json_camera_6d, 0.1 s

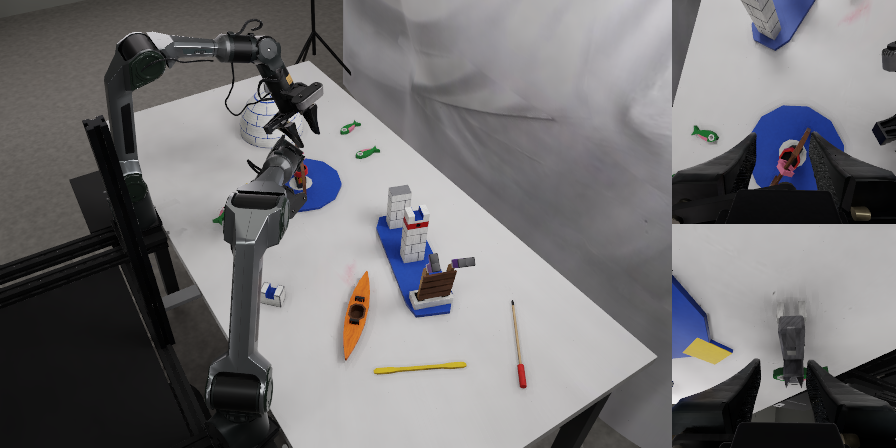R -195 -36 1400, -43 44 79, -50 61 -61, 42. L -69 -204 1413, 41 76 50, -68 62 -40, 49. Camera 1009, 0 -73 -69
{"right": {"position": [-0.195, -0.036, 1.400], "rotation": [0.753, 0.657, 0.043, -0.499, 0.612, -0.613], "gripper": 0.042}, "left": {"position": [-0.069, -0.204, 1.413], "rotation": [0.616, 0.179, -0.767, -0.676, 0.621, -0.397], "gripper": 0.049}}

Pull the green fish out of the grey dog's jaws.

{"right": {"position": [-0.196, -0.032, 1.396], "rotation": [0.755, 0.655, 0.033, -0.489, 0.596, -0.637], "gripper": 0.044}, "left": {"position": [-0.069, -0.204, 1.414], "rotation": [0.616, 0.179, -0.767, -0.675, 0.621, -0.398], "gripper": 0.050}}
